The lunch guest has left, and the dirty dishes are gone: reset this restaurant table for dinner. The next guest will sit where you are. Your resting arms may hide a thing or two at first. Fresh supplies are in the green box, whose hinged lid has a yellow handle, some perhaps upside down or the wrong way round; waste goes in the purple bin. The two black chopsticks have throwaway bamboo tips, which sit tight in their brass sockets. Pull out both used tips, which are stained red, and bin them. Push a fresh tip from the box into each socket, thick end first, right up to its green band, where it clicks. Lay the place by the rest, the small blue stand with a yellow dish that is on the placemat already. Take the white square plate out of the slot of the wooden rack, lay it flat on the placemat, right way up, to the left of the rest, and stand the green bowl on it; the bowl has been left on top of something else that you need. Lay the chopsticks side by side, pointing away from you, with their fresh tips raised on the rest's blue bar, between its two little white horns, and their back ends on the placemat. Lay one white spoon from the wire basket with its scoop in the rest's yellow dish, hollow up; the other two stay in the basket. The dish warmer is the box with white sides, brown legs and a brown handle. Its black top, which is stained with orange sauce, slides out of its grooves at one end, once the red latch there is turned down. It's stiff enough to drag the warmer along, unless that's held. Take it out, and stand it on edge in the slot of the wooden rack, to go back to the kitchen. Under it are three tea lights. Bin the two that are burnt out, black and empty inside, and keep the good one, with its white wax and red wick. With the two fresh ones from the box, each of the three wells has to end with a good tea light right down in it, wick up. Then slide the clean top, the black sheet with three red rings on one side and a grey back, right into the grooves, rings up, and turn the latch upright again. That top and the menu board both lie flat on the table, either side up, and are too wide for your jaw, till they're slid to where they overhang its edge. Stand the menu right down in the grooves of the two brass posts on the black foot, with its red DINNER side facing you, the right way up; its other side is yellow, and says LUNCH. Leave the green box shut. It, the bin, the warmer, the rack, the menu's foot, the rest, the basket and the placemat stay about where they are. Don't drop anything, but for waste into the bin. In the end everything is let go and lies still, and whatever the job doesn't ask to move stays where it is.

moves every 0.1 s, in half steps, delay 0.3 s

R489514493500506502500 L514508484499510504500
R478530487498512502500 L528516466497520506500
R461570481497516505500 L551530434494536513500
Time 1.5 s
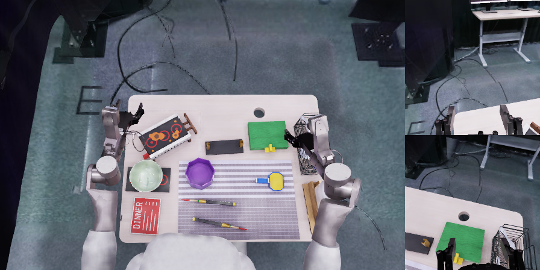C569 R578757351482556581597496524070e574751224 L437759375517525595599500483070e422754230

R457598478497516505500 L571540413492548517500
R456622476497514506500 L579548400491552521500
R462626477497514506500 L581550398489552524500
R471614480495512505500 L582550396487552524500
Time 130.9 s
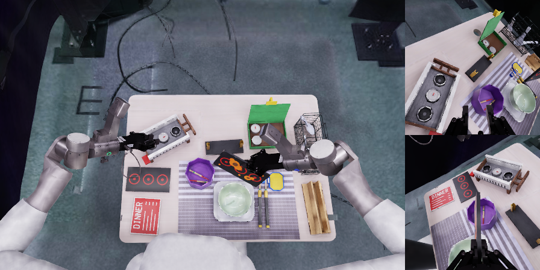C569 R541759316429569515548531582006e622688238 L459760343561571535575461447027e377720252

R631544452487546478495 L477610536472446558500e568504600
R628542450489548479495e485422437 L478620529474448558500e578506596
R626540450492548483495e481422450 L481620521475452554500e585508589
R631546443491548481495 L492586513485468536500e565502564
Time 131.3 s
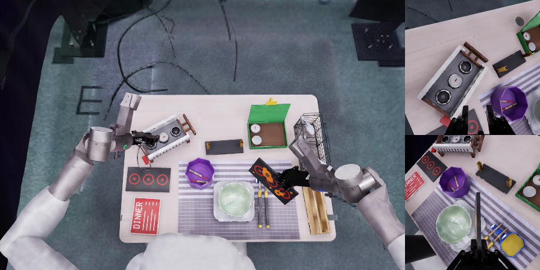C569 R564766309447580528574528562006e622676224 L457771349536585538592473471027e386725262

R632546445494550483495 L497550510493482519500
R614540452496546486495 L495526509497490510500
R603536457498542488495 L499516506497494508500
R572526468499528492495 L499506504e497472523
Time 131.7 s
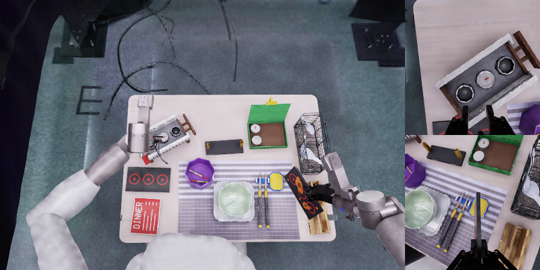C569 R593774301472586542595518527006e619664214 L454790352502595531600499499027e398726275

R551518473497520494495 L503500504e487464522
R530512484499512496495 L493496507
R521508489500508498495 L496498503
R509506493
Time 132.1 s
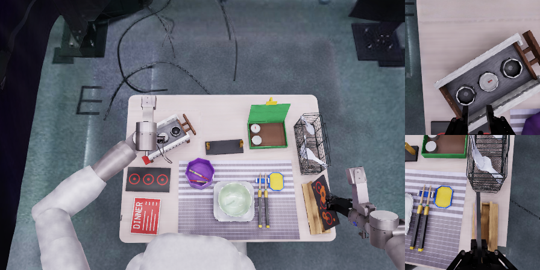C569 R606778296484588546599513509006e617661211 L454791353499595530600501501027e400724278

R505504495 Le491486505
R501502496 Le493486505
R501502496 L497498505
R501502496
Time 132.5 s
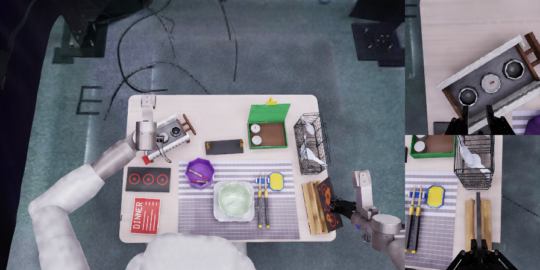C569 R608779295486588546599512506006e617660210 L454791353499595530600501501027e399722279

R501502496
R501504496
hold
hold
hold
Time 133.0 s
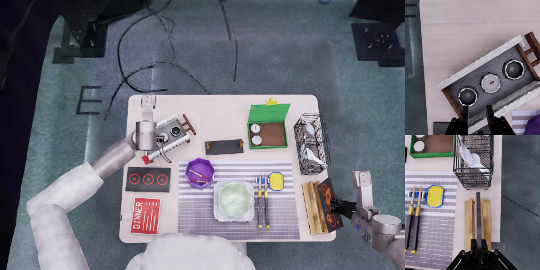C569 R609779295486588546599512506006e617661210 L454791353498595530600501501027e398721279

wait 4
R499518504
R499538508
R497550505
R496552503
R496546503
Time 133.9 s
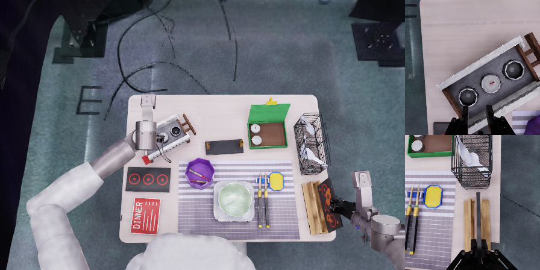C569 R609784296487588546599512506006e619663213 L454791353498595530600501501027e398721280

R497542505
R499526510
R498512512502498500495
R499508506508498501495
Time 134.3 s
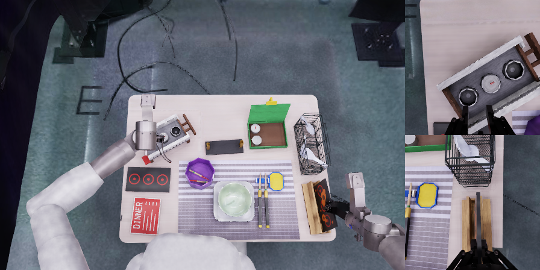C569 R609792297486588546599513506006e621668218 L454791353498595530600502501027e398721280

R499512496514500500495
R500518486510500501495
R500518484508500501495
R499510492
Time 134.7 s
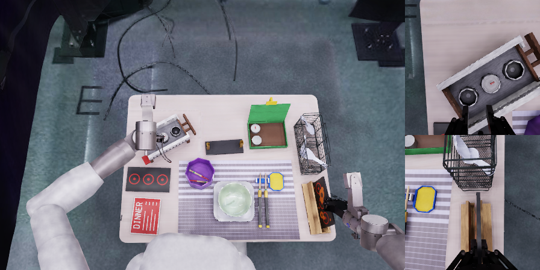C569 R609794298486584552599512507006e622670219 L454791353498595530600502501027e398721280

R497506492
R497504496
R499504496
R497504496
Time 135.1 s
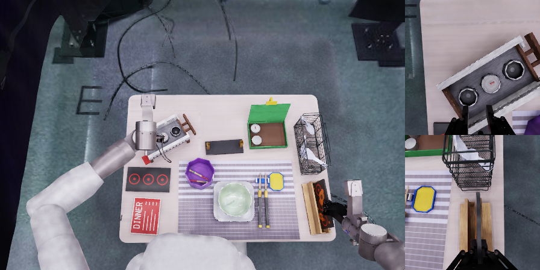C569 R609795297486582556599512507006e622671220 L454791353498595530600502501027e398721280

R497504496
R497504496
R497504496
R497504496498498500523
R497504496498498500523
R498502498500498500518
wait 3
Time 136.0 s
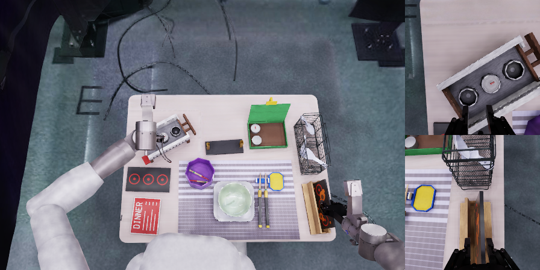C569 R609796297486582555599512507027e622671220 L454791353498595530600502501027e398721280

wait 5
R501478494 L498518500500500500494
R503456490 L496536501500500500494
R500420502500504498500 L495556497500498500490
R494396513500508498500 L499564496500498498493
R470396557502514498500 L501554492e506502503
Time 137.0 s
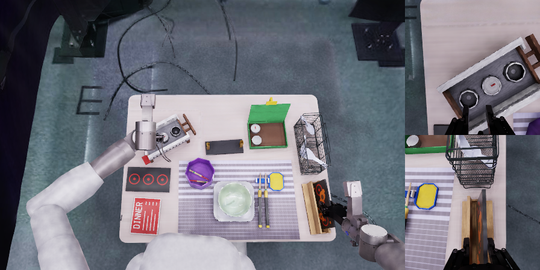C569 R608793295485583554599513508027e621668217 L453794354498595531600502501023e399721279

R449412586499520496500 L501542492e507498505
R426428609500520498511 L502524500
R419444614500520498511 L502516500
R414464619500520498507 L504508497
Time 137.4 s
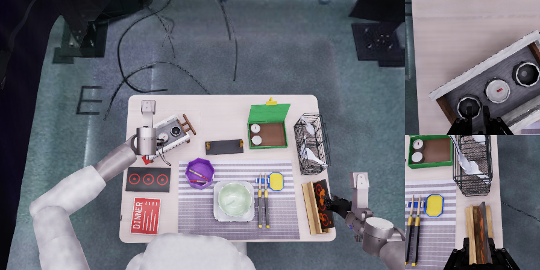C569 R604776302493585552599510496027e619664213 L453804353499595531600501502016e400723279

R412480619500520500500 L503504495
R412500619500520500510 L504502497498500500483
R413512617500522498510 L504502497498500500483
R412526611500522498506 L502502498500500500493
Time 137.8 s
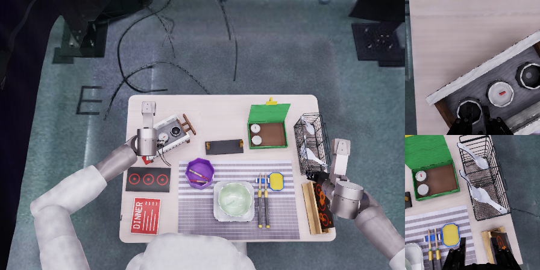C569 R590770323505587549597507478038e622679228 L452806354499595531600501502016e400723279

R414534609500522500500
R421550602500522500500e419600618 Le497490506
R427560599500520498500e406590606 L504502497e497488508
R431580584498520498500
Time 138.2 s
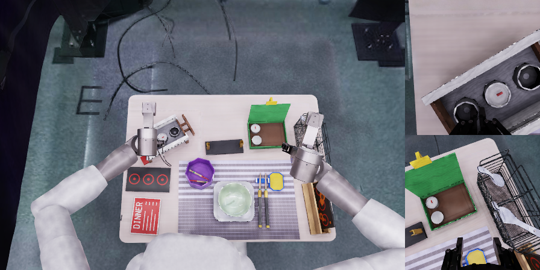C569 R573776348517587546591504459047e613703257 L453806354498595531600501502004e400723279

R436586579499520496500
R449576566499516496500
R457566554500512498500
R473546540500510498500
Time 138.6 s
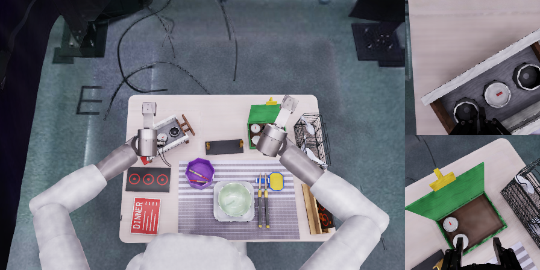C569 R562790363525587543585502448047e597716273 L453806354498595531600501502004e400722280

R482530527500506498500
R491514519
R494508513500504500500
R497502508
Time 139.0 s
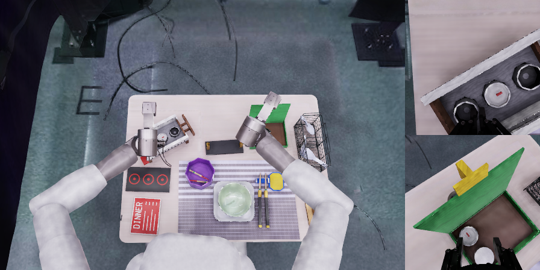C569 R555801371529586541582500442047e582722282 L453806354498595531600501502004e400722280

R497498506e499490508 Le499492506
R501496504e505488505 Le499492506
R503492506
R505494503
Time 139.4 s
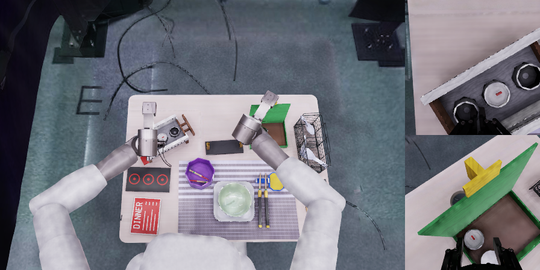C569 R554803372529587540581500441047e579722283 L453806353498595531600501502004e400721280

R505496503
R504496501
R504496501
R504496501
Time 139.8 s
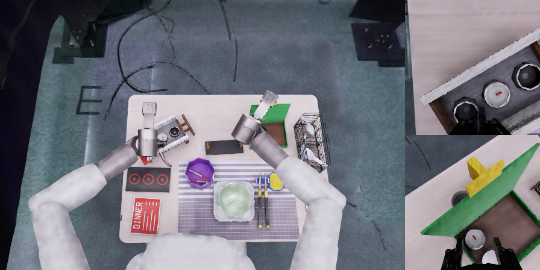C569 R554803373529587541581500441047e579721284 L453806353498595531600501502004e400720281

R504496501
R504496501
R502496502
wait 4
L498490502
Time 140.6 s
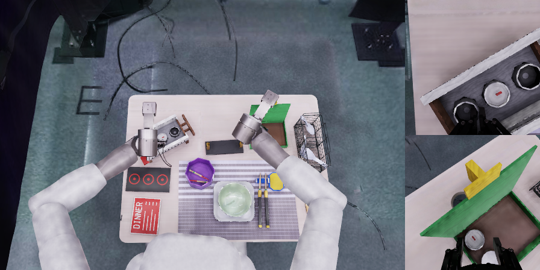C569 R555802373529586541581500441047e580721284 L453806353499595531600501502004e399720281

L498480502
L497454505
L497432506
L529434494508508499496
L561448475512514498496
L594474451516520496496
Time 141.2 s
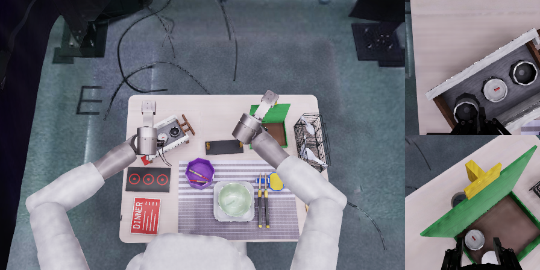C569 R555802373529586541581500441047e580721284 L454797353499595531600501501004e398719281

L611494440518524496496e519514503
L621506429518526496496e529520506
L620504433520526497496
L620504431518526498496
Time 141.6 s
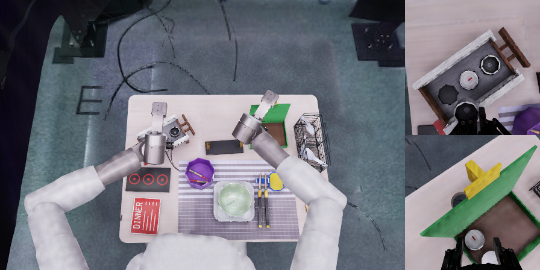C569 R555802373529586541581500441047e580721284 L472792344507591542599499488004e400720281

L618504431518524500496
L590522447514518500496
L563542461510512499496
L524548483504504499496
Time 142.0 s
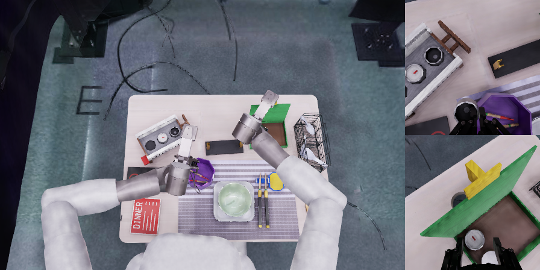C569 R555802373529586541581500441047e580721284 L495793332516584552596500471004e408725282

L505544491
L497530505
L498520502
L500508502
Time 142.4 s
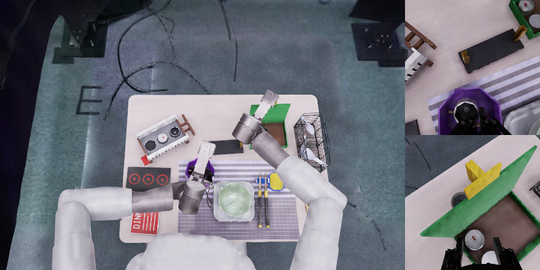C569 R555802373529586541581500441047e580721284 L501800328519582554595500467004e413729281

hold
hold
hold
hold
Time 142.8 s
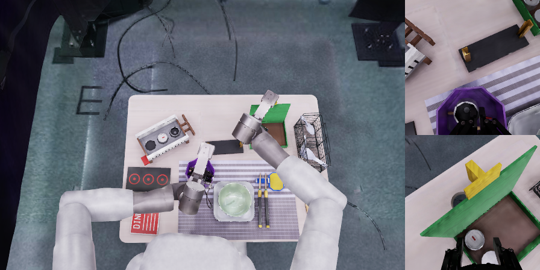C569 R555802373529586541581500441047e580721284 L501802328518582554595500467004e414730281

L498500502500500502514
L498500502500500502514
L500500500500500500511
hold
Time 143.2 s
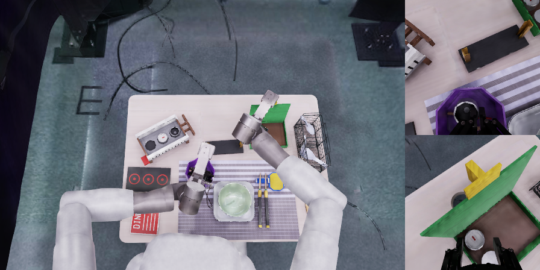C569 R555802373529586541581500441047e580721284 L501803328518582554595501467010e414730281

hold
hold
hold
hold
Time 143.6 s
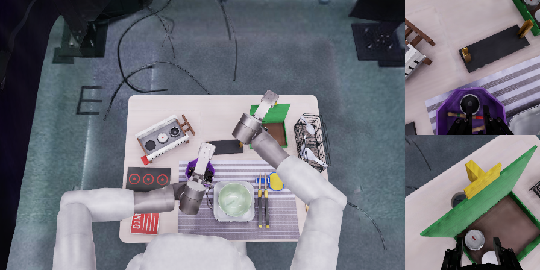C569 R555802373529586541581500441047e579721284 L501803328518582554595501467016e414730281

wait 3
R500506502
R501512504
R498514502
R498514500
R498518500
R498518500
R496518499
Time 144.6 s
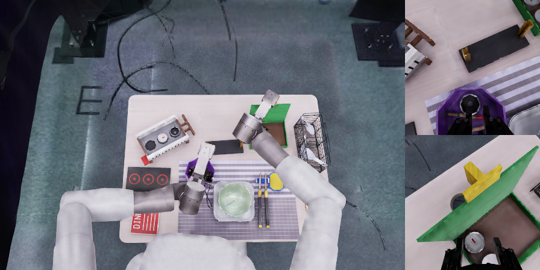C569 R555803374529586541580501441047e579721284 L501803328518582554595501468016e414730281

R498518500
R498518498
R498518498
R495520497
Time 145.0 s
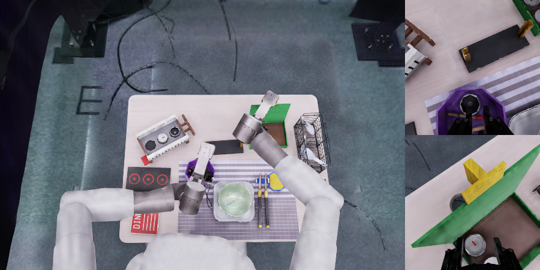C569 R556806374529586541580501441047e577722285 L501803328518582554595501468016e414730281

R495514497e499496504
R495514497e499496504
R498512500
R497512496
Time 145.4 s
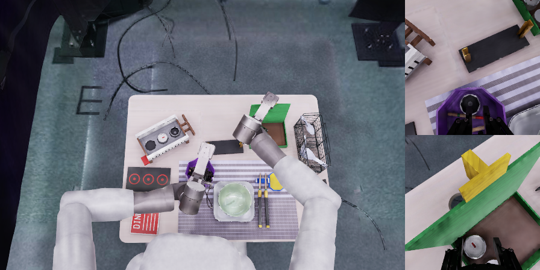C569 R556809374529587540580500440047e576722285 L501803328518582554595501468016e414730281

R497510492
R499512490
R501516490
R503516492
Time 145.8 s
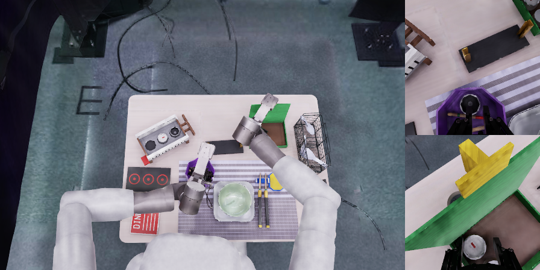C569 R556810374529586541580501441047e576722285 L501803328518582554595501468016e414730281

R500500500500500500500
R500500500
hold
R502504498
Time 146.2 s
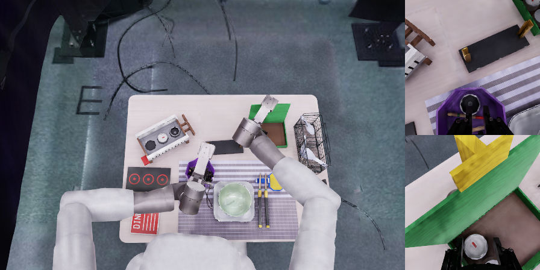C569 R556811373529586541581501441047e576723285 L501803328518582554595501468016e414730281

R500504498
R500504498
hold
hold
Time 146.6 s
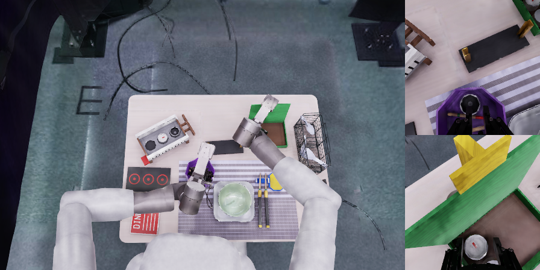C569 R556811373529586541580501441047e577723285 L501803328518582554595501468016e414730281

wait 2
R501502496498500498500
R503504492496498499500
R501506492
R501508492
R501506494
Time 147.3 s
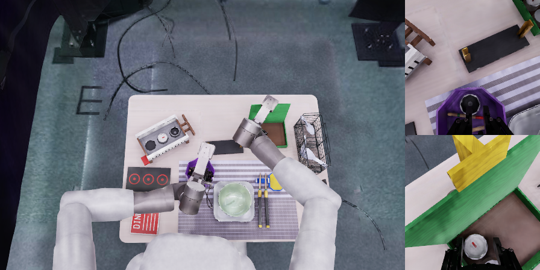C569 R556812373529586541581500441047e577723284 L501803328518582554595501468016e414730281

R499502496
hold
hold
hold
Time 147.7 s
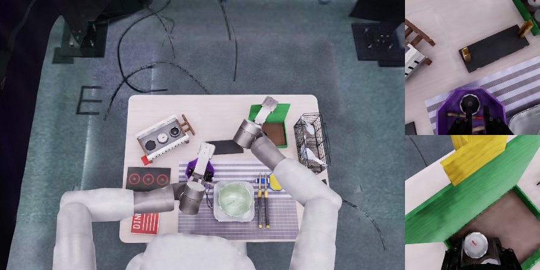C569 R556813372529587540581500441047e577723284 L501803328518582554595501468016e414730281

hold
R502502500500500500460
R500502500500500500460
R500500500500500500463
R500500500500500500463
R500500500500500500463
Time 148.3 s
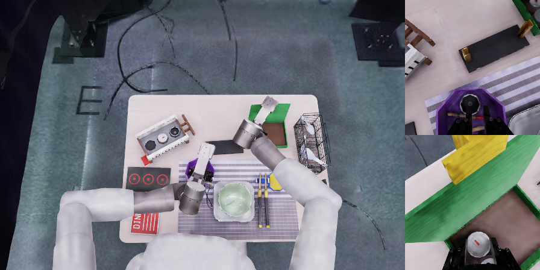C569 R556813372529587540581500442037e577723284 L501803328518582554595501468016e414730281

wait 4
R500476498 L500478500
R499452496 L500456500
R486416484500494500490 L475448538494496501500
R474392469500490502490 L447454572488492502500
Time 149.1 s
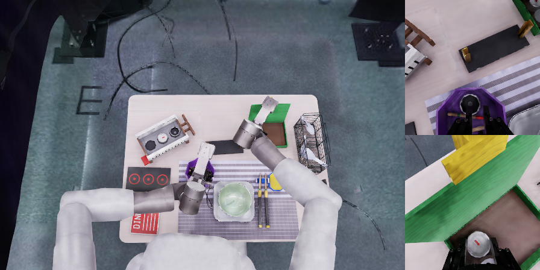C569 R557812371530587540581499441037e579722284 L501802328518583553595501468016e413729281

R450396444503480504490 L422466606486488504513
R439410426502474502490 L414480611485486506513
R426456403500470502490 L409486616483484506508
R421492394500468502490 L413486613483486506500
